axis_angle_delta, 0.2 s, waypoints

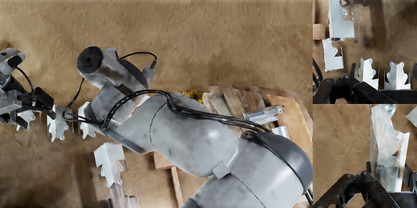R 527 198 97, 27 -12 -95, -88 37 -30, 48. L 326 389 245, -18 -38 -91, -32 90 -31, 87. Camera 86 30 975, 43 7 -90, 15 -99 0

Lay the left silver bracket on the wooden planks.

right position: -1.5 -3.5 1.0; rotation: 0.44 -0.36 -0.82 0.8; gripper: 0.8
left position: 0.0 0.0 0.0; rotation: -0.86 0.40 0.32 0.1; gripper: 8.8
